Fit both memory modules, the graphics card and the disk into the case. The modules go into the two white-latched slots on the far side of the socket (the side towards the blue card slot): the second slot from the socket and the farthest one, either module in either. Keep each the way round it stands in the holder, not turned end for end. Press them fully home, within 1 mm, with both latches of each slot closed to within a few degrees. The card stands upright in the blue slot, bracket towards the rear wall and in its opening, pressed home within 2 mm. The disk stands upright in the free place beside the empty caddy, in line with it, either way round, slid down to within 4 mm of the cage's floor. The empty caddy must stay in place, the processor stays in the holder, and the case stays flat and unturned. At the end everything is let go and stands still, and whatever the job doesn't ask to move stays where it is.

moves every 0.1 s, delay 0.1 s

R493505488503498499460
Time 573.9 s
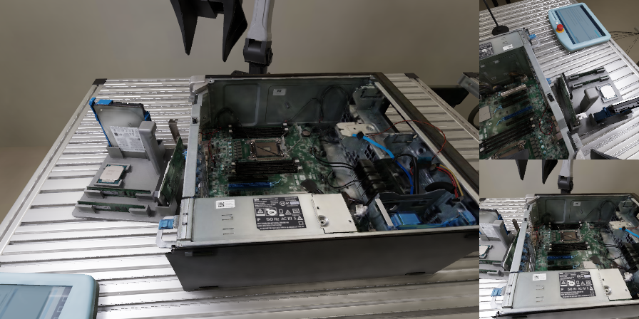C546 R486552365473567431407500536074

R485510476506496498460
R480517466509493498469
R485523476510494497491
R487525477510492497507
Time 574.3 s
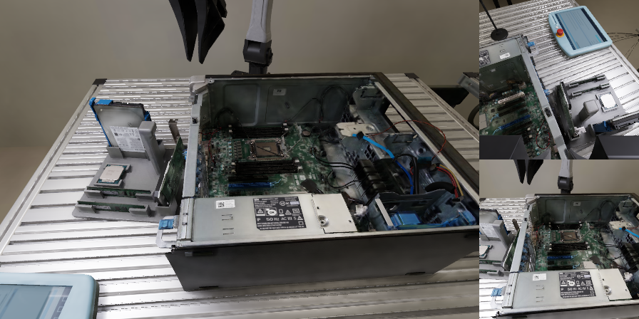C546 R480553356475570433406499533030

R485522474510492497500
R480523467510491497500
R485524477509493497500
R486528478510492496500
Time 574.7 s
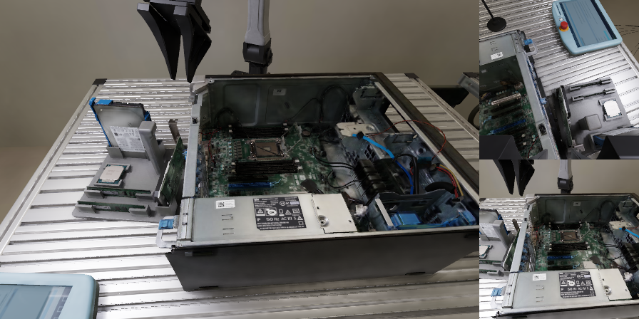C546 R476556348480575437404498528028

R486528476510491496500
R482531469510491496500
R487531479510492496500
R490536481511492495500
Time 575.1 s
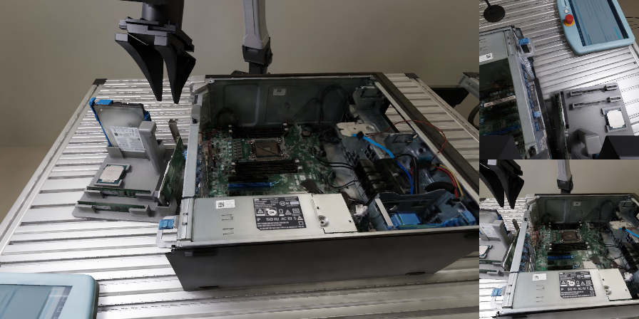C546 R470563339487581443402499521028

R491538480511492495500
R489542477511491495500
R492540484510493495500
R496540490509494495500
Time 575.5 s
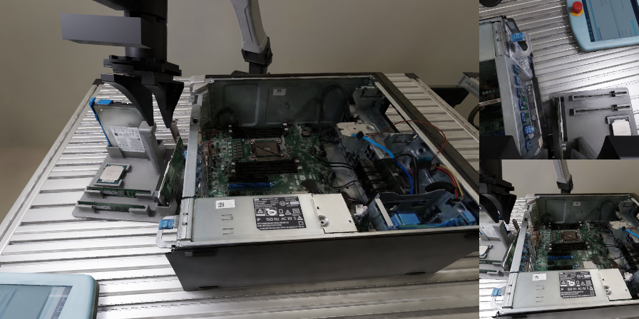C546 R467572332494587450401501514028

R499535495508494495500
R500532496508495496500
R501532498508495496500
R502532499508496496500
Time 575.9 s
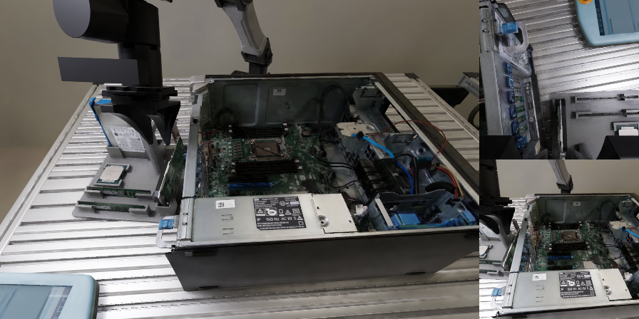C546 R466577330497589454401502511028

R503529499507496496500
R502527499507497496500
R502526500506497496500
R502526500506497496500
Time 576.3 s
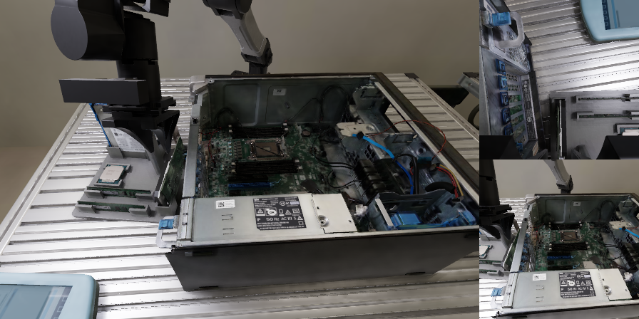C546 R466581329499590457401503510028

R503527500507497496500
R503525501506497496500
R503523501505498496500
R503520502505498497500
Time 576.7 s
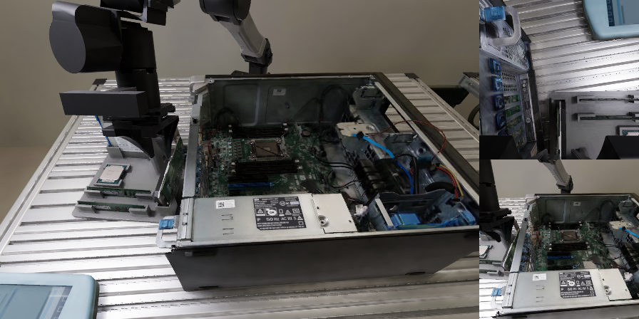C546 R466583329500591459400504509028

R503519502504498497500
R503519502505498497500
R503519503505498497500
R503517502504499497500
